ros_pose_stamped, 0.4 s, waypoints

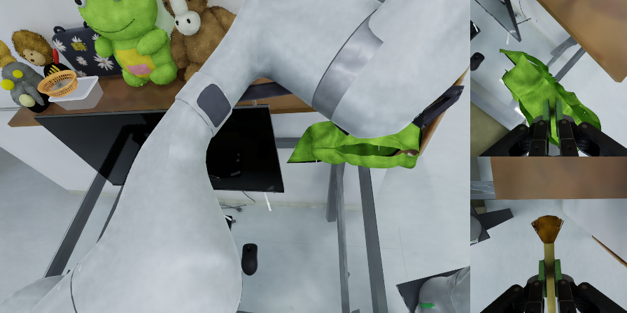R 438 -487 523, 4 11 -99, 95 -32 1, 12. L 282 -212 509, 35 -3 -94, 42 -89 19, 9. Camera -27 -18 910, 61 8 -79, -18 -95 -24
right_pose: {position: {x: 0.4382, y: -0.4873, z: 0.5226}, orientation: {x: -0.810, y: -0.583, z: -0.049, w: 0.031}}
right_gripper: {position: 0.0122}
left_pose: {position: {x: 0.2818, y: -0.2117, z: 0.5093}, orientation: {x: 0.957, y: 0.228, z: 0.168, w: 0.058}}
left_gripper: {position: 0.0092}

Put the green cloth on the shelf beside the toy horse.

right_gripper: {position: 0.0000}
left_pose: {position: {x: 0.3707, y: -0.2474, z: 0.5049}, orientation: {x: 0.923, y: 0.276, z: 0.255, w: 0.090}}
left_gripper: {position: 0.0000}
